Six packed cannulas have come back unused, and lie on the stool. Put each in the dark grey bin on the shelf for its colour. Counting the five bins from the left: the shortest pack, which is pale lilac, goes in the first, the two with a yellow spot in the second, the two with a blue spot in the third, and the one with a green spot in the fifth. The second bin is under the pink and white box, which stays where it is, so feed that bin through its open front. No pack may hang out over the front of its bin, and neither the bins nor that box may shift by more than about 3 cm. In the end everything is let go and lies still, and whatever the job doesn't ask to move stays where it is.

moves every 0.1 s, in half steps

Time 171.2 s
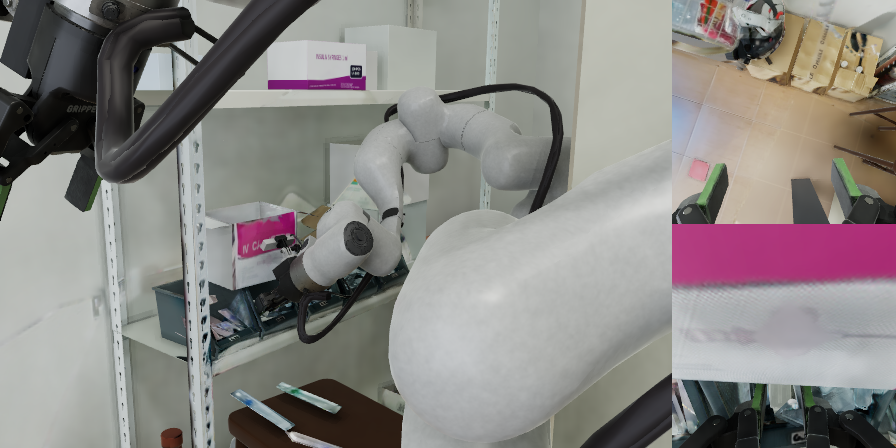C511 R455621586441560553567500574033e550524641 L437526371455588513534503594091e583483338

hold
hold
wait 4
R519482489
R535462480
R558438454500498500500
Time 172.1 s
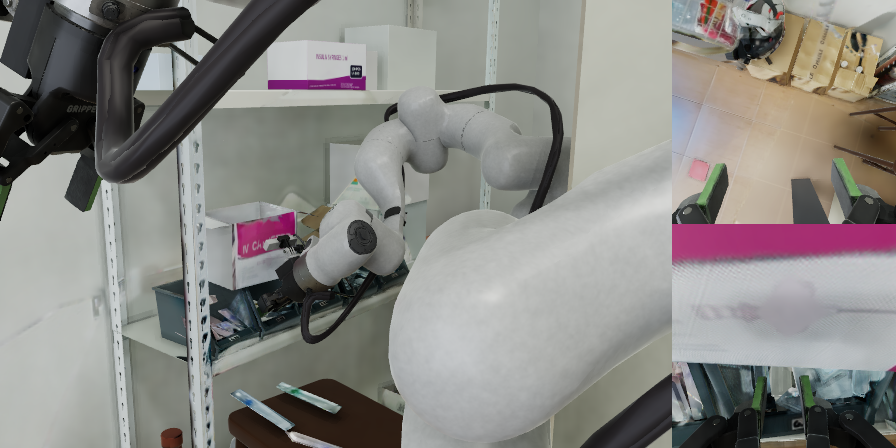C511 R458620584441561553567500575033e550523641 L437526371455588513534503594091e583483338

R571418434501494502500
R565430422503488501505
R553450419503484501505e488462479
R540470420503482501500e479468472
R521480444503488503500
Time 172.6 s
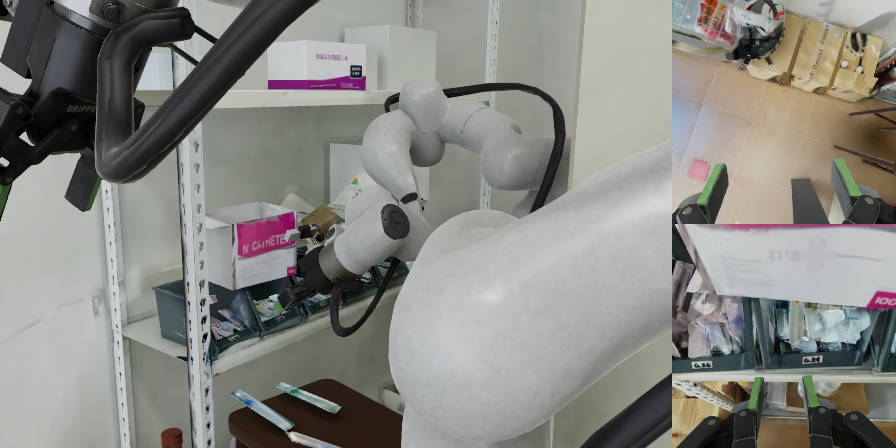C511 R469612568437563546559500580038e549519639 L437526371455588513534503594091e583483338

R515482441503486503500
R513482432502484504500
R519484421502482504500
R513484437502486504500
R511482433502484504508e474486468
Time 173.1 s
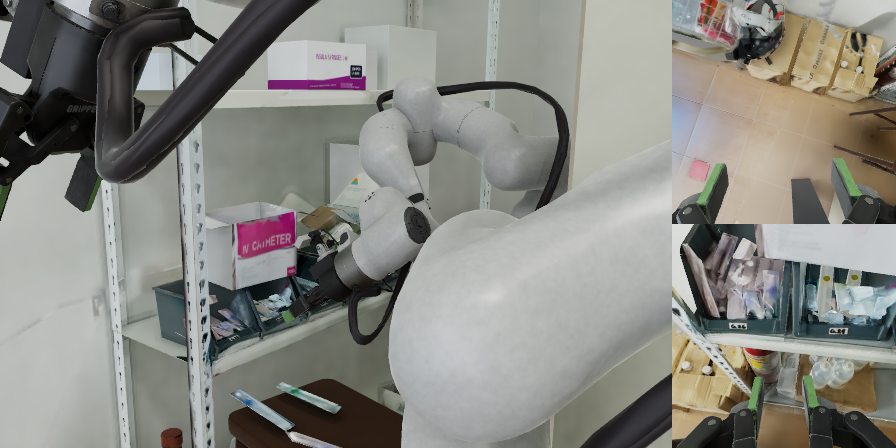C511 R474613555433563539550500586039e544518633 L437526371455588513534503594091e583483338

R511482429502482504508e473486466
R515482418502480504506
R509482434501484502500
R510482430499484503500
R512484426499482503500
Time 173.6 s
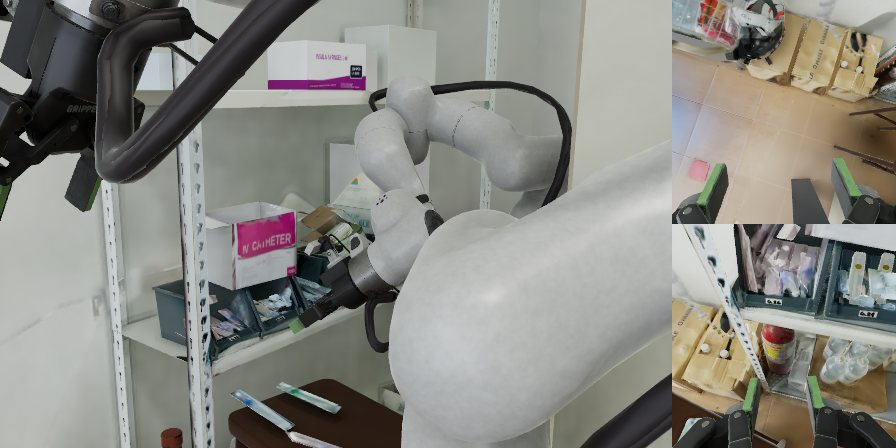C511 R479612542429563532540500591046e539517627 L437526371455588513534503594091e583483338

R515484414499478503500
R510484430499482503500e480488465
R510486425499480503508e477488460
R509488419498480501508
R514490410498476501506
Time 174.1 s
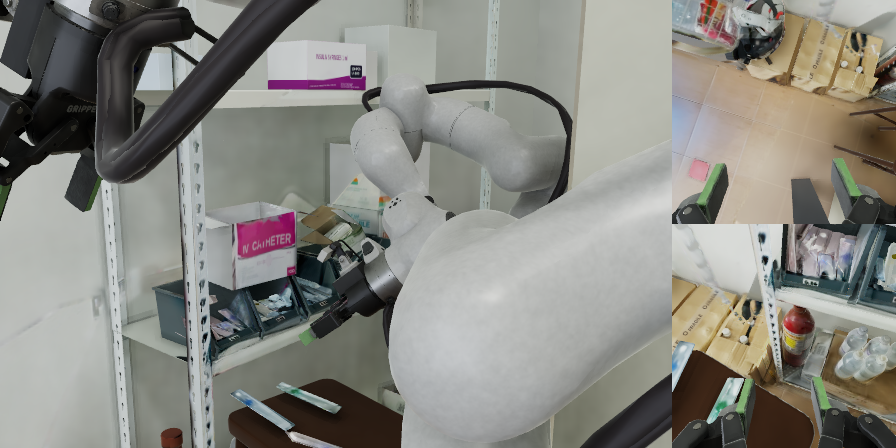C511 R484613528426564522529500596054e534517621 L437526371455588513534503594091e583483338

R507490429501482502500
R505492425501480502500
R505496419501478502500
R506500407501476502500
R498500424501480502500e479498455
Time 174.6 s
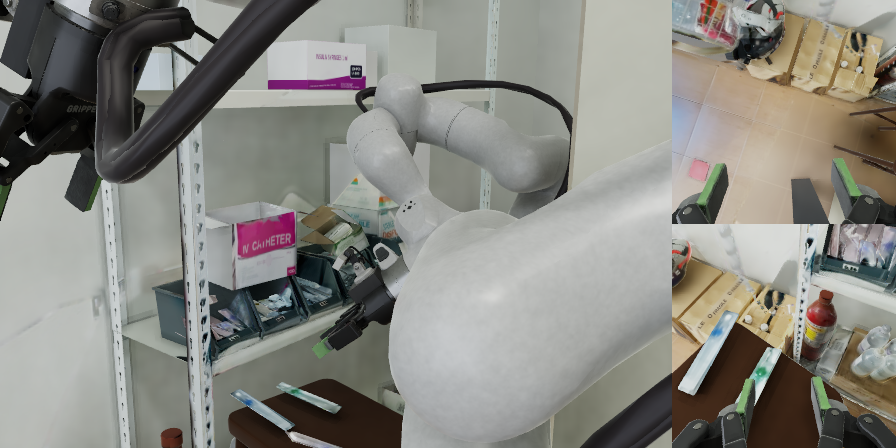C511 R489613516425564514519501598054e530517614 L437526371455588513534503594091e583483338

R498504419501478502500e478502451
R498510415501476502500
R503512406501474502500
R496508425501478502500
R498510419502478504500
